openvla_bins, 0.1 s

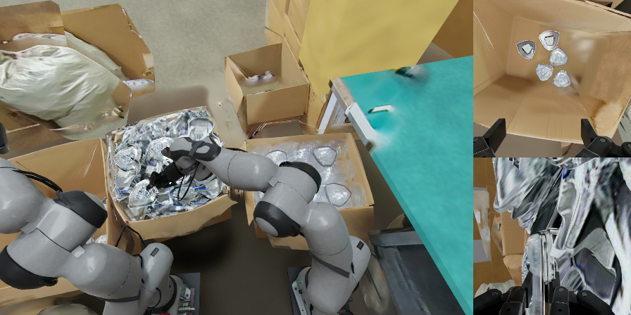R -365 131 1081, -80 53 27, 49 31 81, 26. L -800 56 856, -9 59 80, 54 70 -46, 88. Camera 1551, -3 -54 -84

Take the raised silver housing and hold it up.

128 123 120 128 128 128 1 139 125 129 131 134 125 254
